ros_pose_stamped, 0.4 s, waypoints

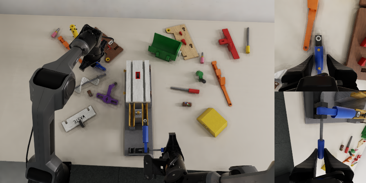R 93 -92 85, 49 -3 -87, 87 7 49, 14. L 464 232 20, 9 16 -98, 85 -52 0, 32. Camera -3 12 840, 38 3 -93, 5 -100 -1
right_pose: {position: {x: 0.0927, y: -0.0920, z: 0.0850}, orientation: {x: 0.663, y: 0.704, z: 0.164, w: 0.195}}
right_gripper: {position: 0.0137}
left_pose: {position: {x: 0.4643, y: 0.2317, z: 0.0198}, orientation: {x: -0.869, y: -0.487, z: -0.079, w: 0.046}}
left_gripper: {position: 0.0318}

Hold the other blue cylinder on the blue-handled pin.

right_pose: {position: {x: 0.0928, y: -0.0920, z: 0.0851}, orientation: {x: 0.663, y: 0.704, z: 0.164, w: 0.195}}
right_gripper: {position: 0.0000}
left_pose: {position: {x: 0.4633, y: 0.2318, z: 0.0227}, orientation: {x: -0.869, y: -0.487, z: -0.078, w: 0.047}}
left_gripper: {position: 0.0050}
